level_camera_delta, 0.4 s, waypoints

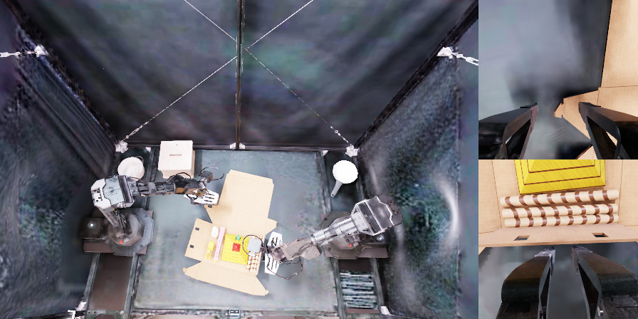R 130 1178 129, -30 95 8, 24 -1 97, 15. L -134 1230 353, 13 99 -3, 96 -13 -23, 46. Camera 1250, 2 90 43, 100 -2 0

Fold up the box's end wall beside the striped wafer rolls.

R488492500500499503501 L501501498500501500501
